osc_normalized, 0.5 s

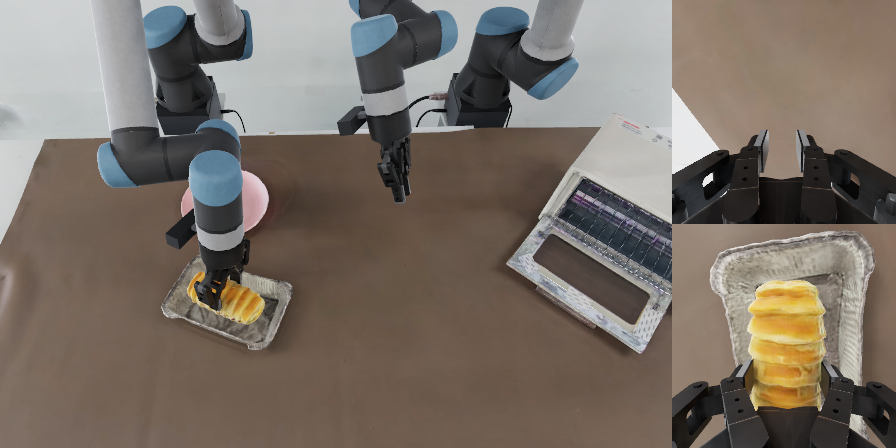R 645 -221 87, 19 -10 -98, -87 45 -22, 56. L 499 113 203, 47 22 -86, -84 40 -36, 26. Camera 1055 -31 905, -57 2 -82, 3 100 1

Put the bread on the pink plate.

[-0.001, 0.000, -0.004, 0.000, 0.000, 0.000, -0.32, 0.000, 0.000, 0.000, 0.000, 0.000, 0.000, 0.39]
